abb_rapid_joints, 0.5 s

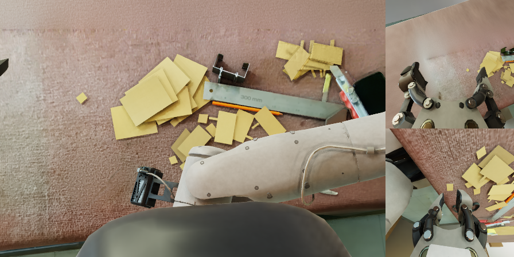R joints 4 -70 -18 -117 -8 27 76, 237 -20 44, 0 0 -100, 96 -27 0, 28. L joints 79 -54 -112 -126 38 -6 -76, 459 344 262, 81 -21 -55, -27 -96 -2, 121. Camera 184 3 928, 21 -1 -98, -3 -100 0
T_ROB_R: MoveAbsJ [3.7,-70.4,-17.9,-117.4,-7.6,26.6,75.9], vmax, fine, tool0;
T_ROB_R: g_MoveTo 28.2;
T_ROB_L: MoveAbsJ [78.7,-54.0,-112.0,-126.1,37.8,-6.3,-75.9], vmax, fine, tool0;
T_ROB_L: g_MoveTo 120.6;

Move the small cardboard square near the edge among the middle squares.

T_ROB_R: MoveAbsJ [4.7,-72.3,-23.1,-115.6,-5.7,26.7,70.3], vmax, fine, tool0;
T_ROB_R: g_MoveTo 27.5;
